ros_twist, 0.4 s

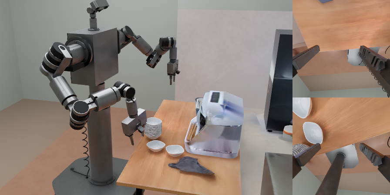R 384 -279 136, 5 22 -97, -33 -91 -23, 78. L 380 436 250, 1 -1 -100, -1 -100 1, 78. Camera 937 -1682 922, -32 88 -34, 94 34 0

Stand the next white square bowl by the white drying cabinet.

right_twist: {linear: {x: 0.001, y: -0.001, z: 0.005}, angular: {x: 0.01, y: 0.00, z: 0.00}}
right_gripper: {position: 0.078}
left_twist: {linear: {x: 0.004, y: -0.012, z: -0.005}, angular: {x: -0.02, y: 0.00, z: 0.00}}
left_gripper: {position: 0.078}
